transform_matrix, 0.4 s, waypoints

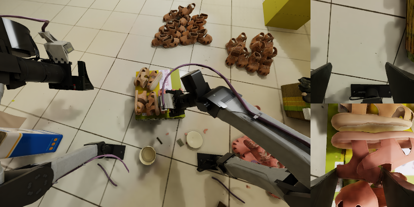R 266 -38 128, 5 66 -75, 94 22 25, 67. L 275 357 269, 50 3 -87, 1 -100 -3, 87. Camera 93 8 612, 34 7 -94, 9 -100 -4
right matrix: -0.329 0.943 0.051 0.266 0.718 0.215 0.662 -0.038 0.613 0.255 -0.748 0.128; gripper: 0.067
left matrix: 0.868 0.006 0.496 0.275 -0.008 -1.000 0.026 0.357 0.496 -0.027 -0.868 0.269; gripper: 0.087

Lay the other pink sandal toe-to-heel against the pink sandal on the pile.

right matrix: -0.310 0.948 0.077 0.265 0.731 0.186 0.656 -0.041 0.608 0.259 -0.751 0.107; gripper: 0.060
